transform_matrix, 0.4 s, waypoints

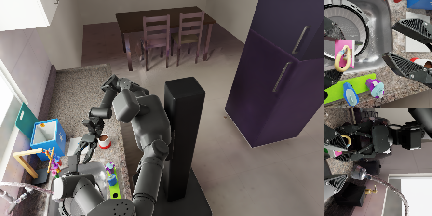R 379 33 240, 43 89 -13, 90 -44 -4, 46. L 361 116 172, -5 -50 -86, -100 9 0, 47. Camera 96 690 1164, -19 -70 -69, -96 26 0
right matrix: 0.096 0.897 0.432 0.379 0.099 -0.441 0.892 0.033 0.991 -0.043 -0.131 0.240; gripper: 0.046
left matrix: -0.079 -0.996 -0.047 0.361 -0.859 0.092 -0.504 0.116 0.506 0.000 -0.863 0.172; gripper: 0.047

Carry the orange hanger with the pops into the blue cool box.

right matrix: 0.253 0.591 0.766 0.434 0.103 -0.804 0.586 -0.012 0.962 -0.069 -0.264 0.236; gripper: 0.045
left matrix: -0.079 -0.996 -0.047 0.361 -0.858 0.092 -0.505 0.116 0.507 0.001 -0.862 0.172; gripper: 0.001
